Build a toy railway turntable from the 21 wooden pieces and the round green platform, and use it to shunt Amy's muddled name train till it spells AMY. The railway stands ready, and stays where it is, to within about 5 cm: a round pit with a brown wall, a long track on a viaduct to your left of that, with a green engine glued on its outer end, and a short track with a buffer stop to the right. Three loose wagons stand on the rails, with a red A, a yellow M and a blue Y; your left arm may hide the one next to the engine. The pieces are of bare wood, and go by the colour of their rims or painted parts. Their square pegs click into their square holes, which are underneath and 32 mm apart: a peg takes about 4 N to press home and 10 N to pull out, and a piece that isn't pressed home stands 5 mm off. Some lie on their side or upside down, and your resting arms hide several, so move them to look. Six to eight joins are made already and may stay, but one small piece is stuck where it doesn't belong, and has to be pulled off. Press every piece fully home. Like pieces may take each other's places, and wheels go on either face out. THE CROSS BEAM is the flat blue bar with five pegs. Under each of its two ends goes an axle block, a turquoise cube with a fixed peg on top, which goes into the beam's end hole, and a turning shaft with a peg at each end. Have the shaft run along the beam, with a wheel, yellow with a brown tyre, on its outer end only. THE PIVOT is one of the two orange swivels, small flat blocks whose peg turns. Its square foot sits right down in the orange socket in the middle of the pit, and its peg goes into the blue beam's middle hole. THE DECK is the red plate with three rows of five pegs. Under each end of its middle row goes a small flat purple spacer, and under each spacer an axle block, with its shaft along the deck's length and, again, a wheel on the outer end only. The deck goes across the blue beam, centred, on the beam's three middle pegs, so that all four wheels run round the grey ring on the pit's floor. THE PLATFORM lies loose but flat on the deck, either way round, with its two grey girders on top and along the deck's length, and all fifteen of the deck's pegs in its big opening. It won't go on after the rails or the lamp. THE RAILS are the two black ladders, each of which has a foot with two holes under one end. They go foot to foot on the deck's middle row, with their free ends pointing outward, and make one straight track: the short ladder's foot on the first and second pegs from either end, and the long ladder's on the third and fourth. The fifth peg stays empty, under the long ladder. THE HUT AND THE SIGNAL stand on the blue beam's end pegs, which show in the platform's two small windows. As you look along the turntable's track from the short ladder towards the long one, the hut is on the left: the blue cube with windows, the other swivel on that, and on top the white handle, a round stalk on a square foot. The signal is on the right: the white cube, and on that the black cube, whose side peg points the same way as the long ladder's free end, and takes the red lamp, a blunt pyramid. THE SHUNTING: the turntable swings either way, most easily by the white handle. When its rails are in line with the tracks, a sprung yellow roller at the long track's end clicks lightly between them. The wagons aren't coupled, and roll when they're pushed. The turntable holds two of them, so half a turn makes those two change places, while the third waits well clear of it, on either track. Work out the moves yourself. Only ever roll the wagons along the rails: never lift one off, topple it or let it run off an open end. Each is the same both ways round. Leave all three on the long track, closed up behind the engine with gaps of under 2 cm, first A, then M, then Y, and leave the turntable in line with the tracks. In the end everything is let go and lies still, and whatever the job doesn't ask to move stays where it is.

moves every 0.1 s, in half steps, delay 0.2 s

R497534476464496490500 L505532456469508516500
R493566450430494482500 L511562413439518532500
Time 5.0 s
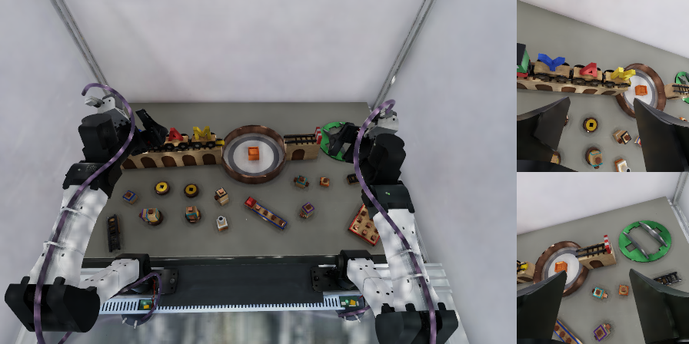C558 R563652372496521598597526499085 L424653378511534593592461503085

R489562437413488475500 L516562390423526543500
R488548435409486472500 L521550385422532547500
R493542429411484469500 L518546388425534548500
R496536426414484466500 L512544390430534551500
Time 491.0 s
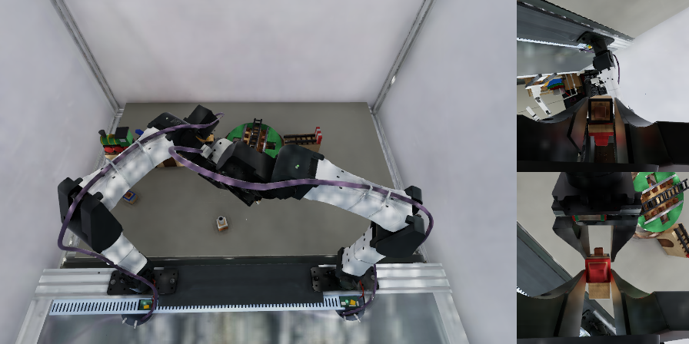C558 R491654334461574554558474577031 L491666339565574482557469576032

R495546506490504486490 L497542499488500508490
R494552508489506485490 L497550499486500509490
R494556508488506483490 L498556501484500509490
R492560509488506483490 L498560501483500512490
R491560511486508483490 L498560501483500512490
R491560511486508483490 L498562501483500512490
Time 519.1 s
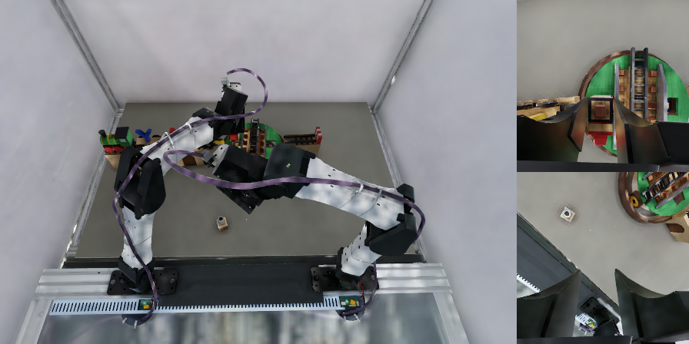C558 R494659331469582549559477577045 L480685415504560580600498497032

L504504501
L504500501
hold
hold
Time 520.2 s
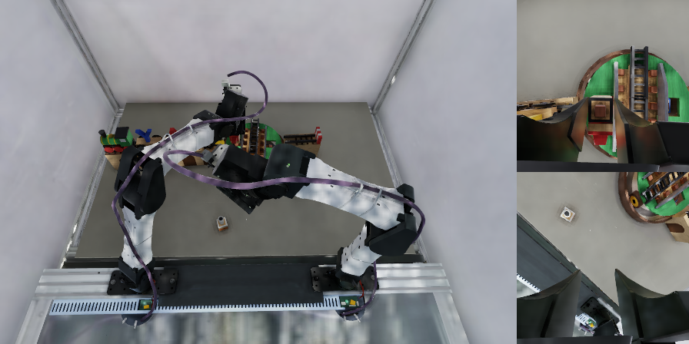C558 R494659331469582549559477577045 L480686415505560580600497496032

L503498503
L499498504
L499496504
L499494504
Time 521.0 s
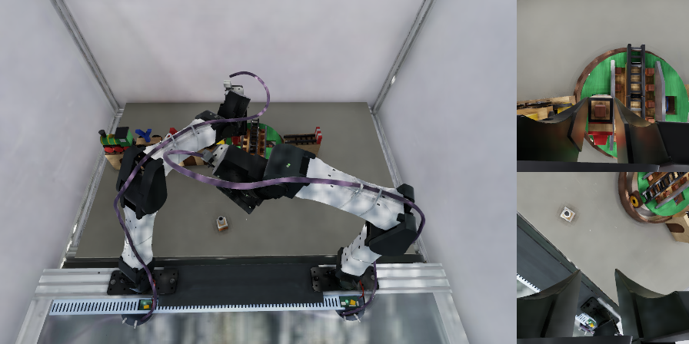C558 R494659331469582549559477577045 L482687415505560580600498496032

L499496503
L499496503
L499496503
L495498504
L491500505
L491502505
L491502505
L497508503498502501490
L497516503
L497522503497502503490
L497528505495502504490
L497526505
L495520506
L495514504
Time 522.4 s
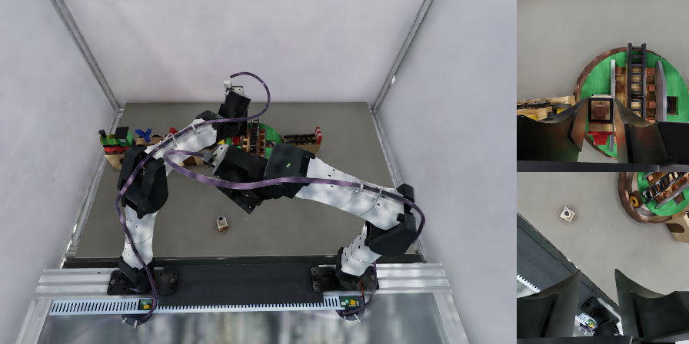C558 R494659331469582549559477577045 L482689415504561579600498496032

L495510504
L495514504496502501490
L495518504
L494528500495502504490
L490534495491502505490
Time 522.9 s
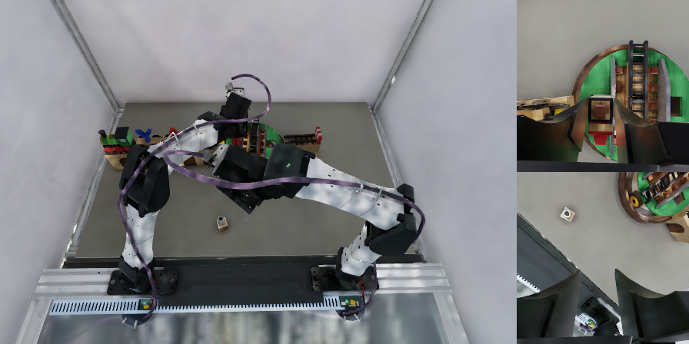C558 R494659331469582549559477577045 L482690415504562578600499496032

L490534495491502505490
L489536493491502505490
L488546487488502508490
L486556483484504509490
L484560482482504510490
L483566478480504510490
L489540491489502505490
L495514504500502500490
L494514502
L494516502
L494516502
L494516502
L494516502
L494516502
L496516499
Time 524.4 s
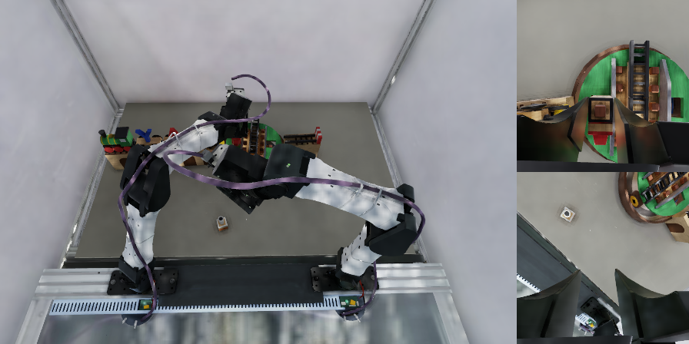C558 R494659331469582549559477577045 L482691416504562578600499496032

L497516497
L499516490495502504490
L498516488493502504490
L496516487493500504490
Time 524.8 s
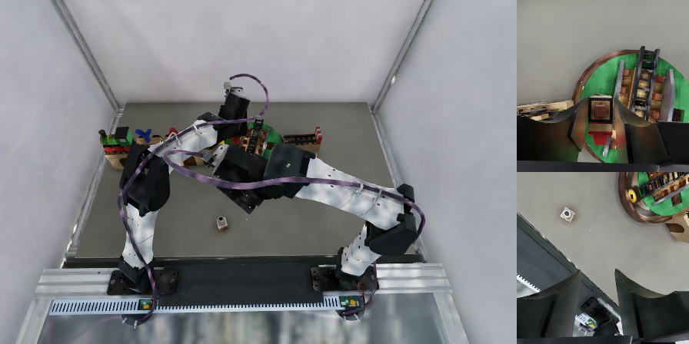C558 R494659331469582549559477577045 L481691418505560580600497496032

L495514489493500504490
L495514489493500504490
L496484493500500500490
L497454497507500496490
L497456497507500496490
L497456497507500496490
L498460501507510496490
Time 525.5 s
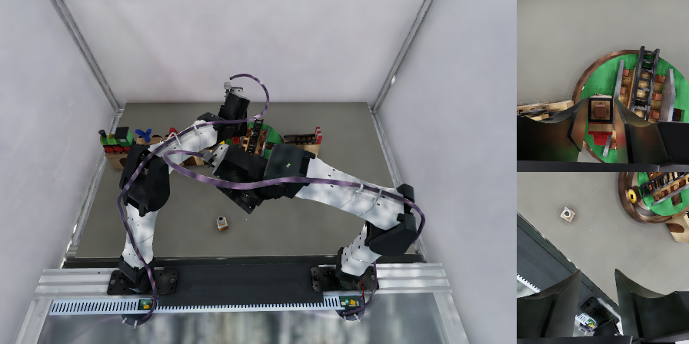C558 R494659331469582549559477577045 L481691417505560580600497496032

L499462503507522496490
L499464504508528498490
L500464508510530497490
L504464511510522497490
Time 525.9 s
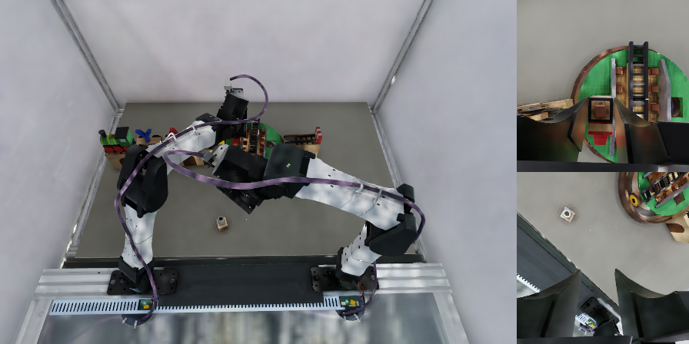C558 R494659331469582549559477577045 L482691416511561578599496489032

L507456515513514496490
L506454513513508496490
L504454513513504496490
L502454514513502494490
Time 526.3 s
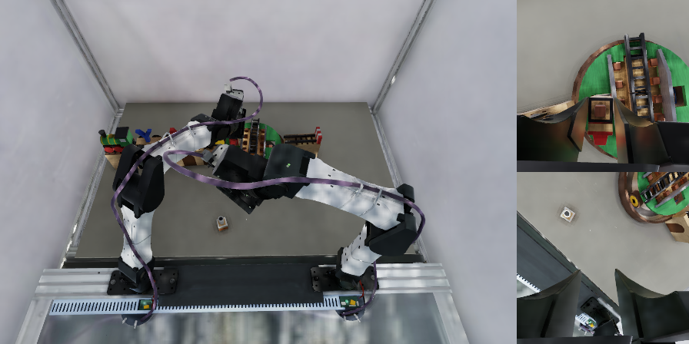C558 R494659331469582549559477577045 L481692416517562576598497481032

L502454514513500494490
L502454512513500494490
L502456512513498494490
L502458512513498494490
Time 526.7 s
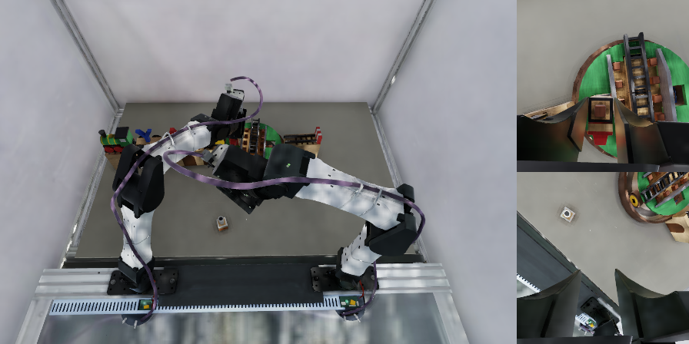C558 R494659331469582549559477577045 L481692416518562576598497479032

L504462511511498495490
L503476510507498496490
L502490508
L502498506
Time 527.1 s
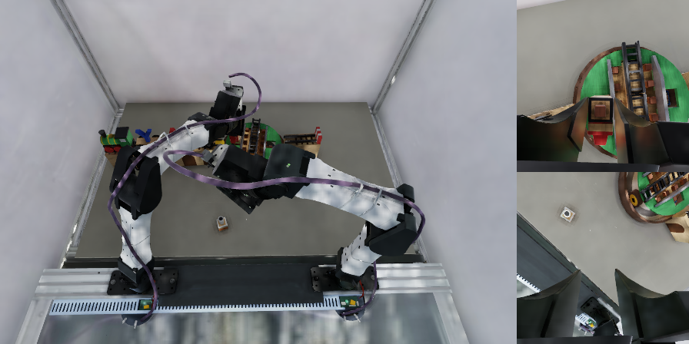C558 R494659331469582549559477577045 L482687417520558579598496479032

L502500506
L501500504
L501500504
L501500504
L501500504
L501504502
L500508500
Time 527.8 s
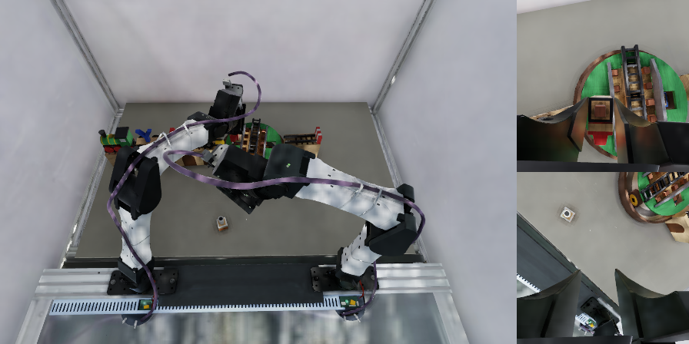C558 R494659331469582549559477577045 L482686417520557580598496479032

L500510500
L500510500
L501510496498494501490
L502508493498488501490
L501508491498484501490
L501506489498480501490
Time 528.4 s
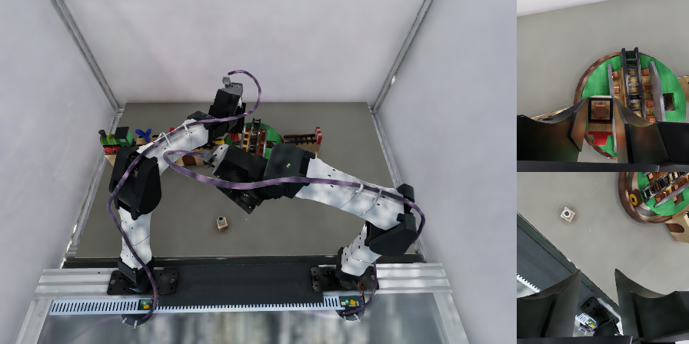C558 R494659331469582549559477577045 L481685418518557580598495481032

L504510486496486501490
L508514485494492502490
L505522484493496504490
L502524485491498505490
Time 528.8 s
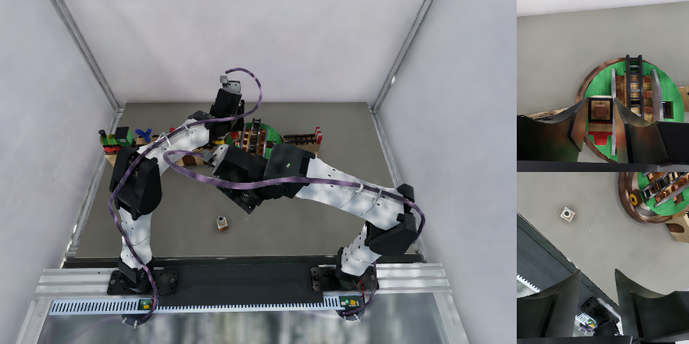C558 R494659331469582549559477577045 L481683418513554583599494488032

L502524485491498505490
L503524484491500505490
L504522486493500504490
L505518490495500504490
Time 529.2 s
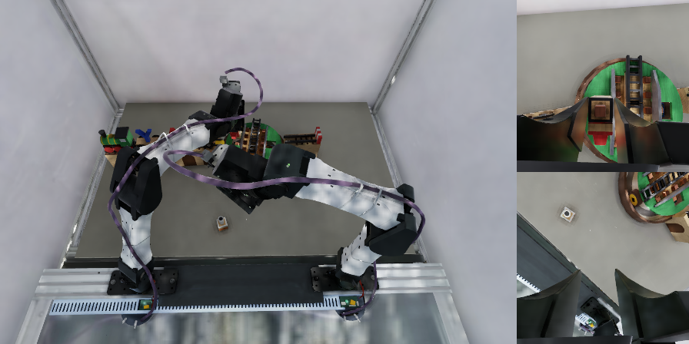C558 R494659331469582549559477577045 L481684418512555582599494490032

L502510493
L499506498
hold
hold
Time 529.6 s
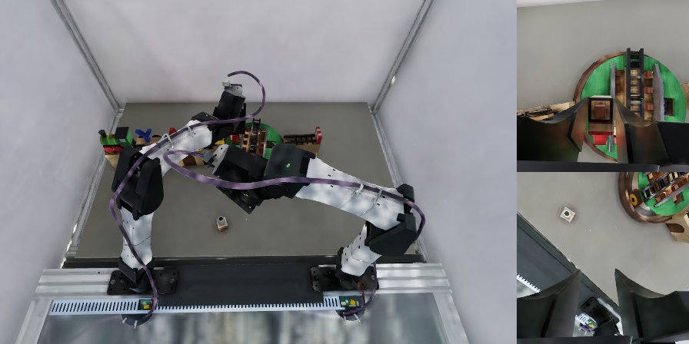C558 R494659331469582549559477577045 L482686416511557581599496490032

hold
L494500502
L490500501
L492506500498500501490
L492510502
L492516502
L492522502497500503490
L492528502495500504490
L492532502495500504490
L490526503
L488516502
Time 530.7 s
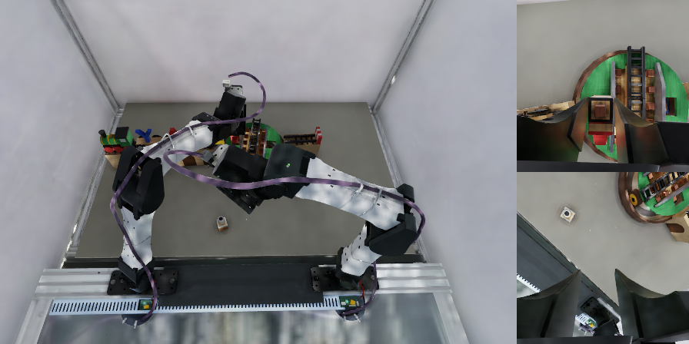C558 R494659331469582549559477577045 L482688416511559580599496490032

L488514502
L488518502497500503490
L490520501
L490524503
L489532497493500504490
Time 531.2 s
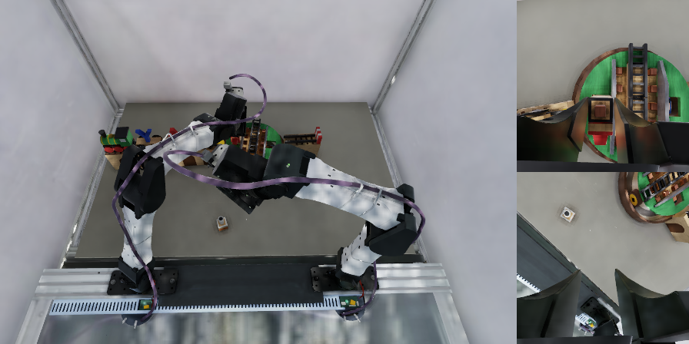C558 R494659331469582549559477577045 L482689416510559580599497490032

L486540494491500505490
L485538492491502505490
L484538490489502505490
L483548486486502509490
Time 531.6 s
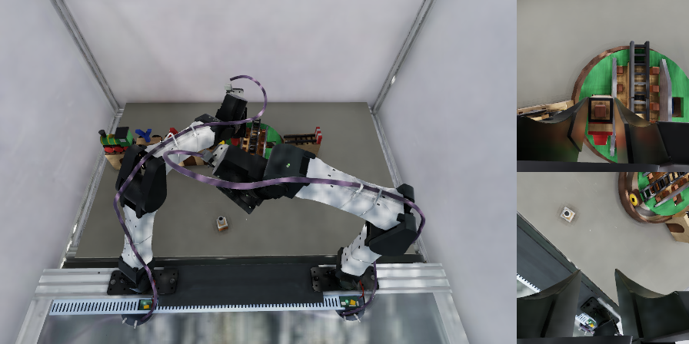C558 R494659331469582549559477577045 L482691416510560579599497490032

L484554482484502509490
L483554480484504509490
L481550479484502509490
L485520492494502502490
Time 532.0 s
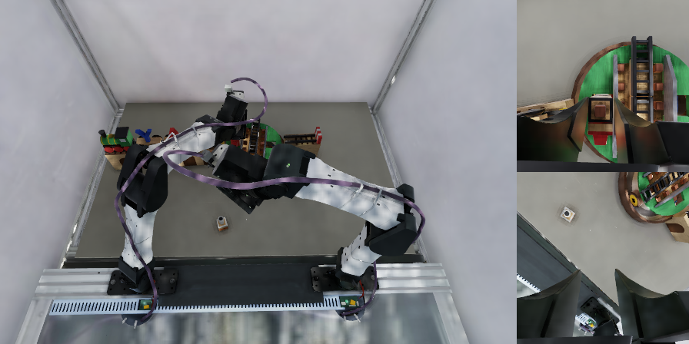C558 R494659331469582549559477577045 L481694416509562578599498490032

L492492507503500497490
L493492504
L493494504
L492494502
L492494502
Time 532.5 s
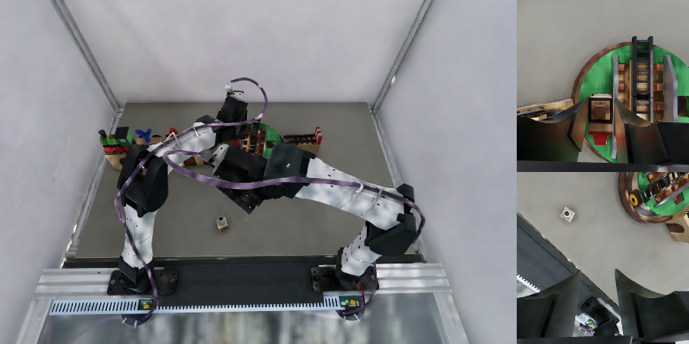C558 R494659331469582549559477577045 L481693416509562578599498490032

L492494502
L492494502
L494494502
L496494501
L497496499
L497494499
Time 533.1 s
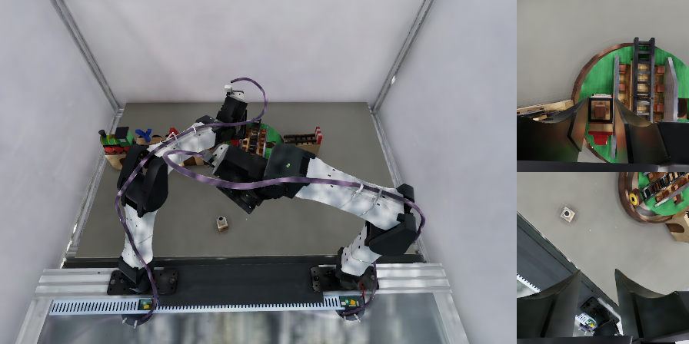C558 R494659331469582549559477577045 L481693416509561579600498490032

L497496499
L497496499
L497496499
L497496499
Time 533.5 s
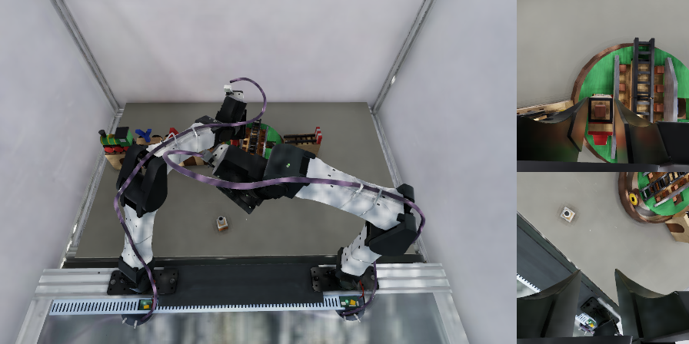C558 R494659331469582549559477577045 L481693416510561579599497490032

L499496498
L497496499
L499496498
L499496498
L494532487492502507490
L490566476483506514490
L484592461474506518490
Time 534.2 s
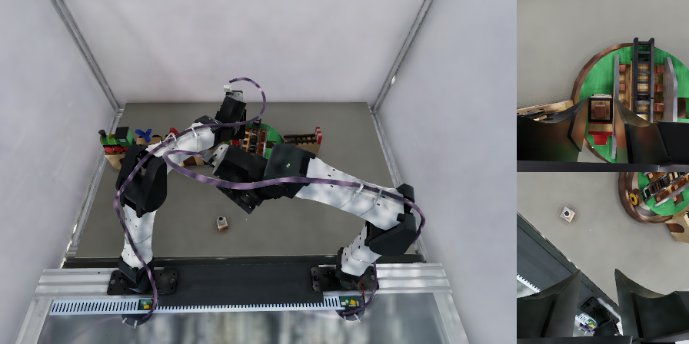C558 R494659331469582549559477577045 L481693416510561579599497490032

L476618451465506523490
L469640434454506529490
L461660420446506534490
L461658422447506533490
